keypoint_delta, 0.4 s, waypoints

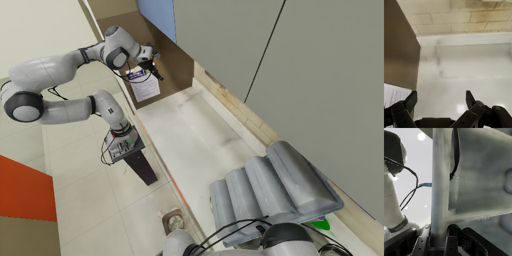R 261 707 32, -71 -50 50, 28 46 84, 22. L -204 616 826, 43 86 27, 51 2 -86, 89. Camera 1009, 0 82 57, 100 0 0

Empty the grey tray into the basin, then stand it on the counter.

R496485499498526521487505483
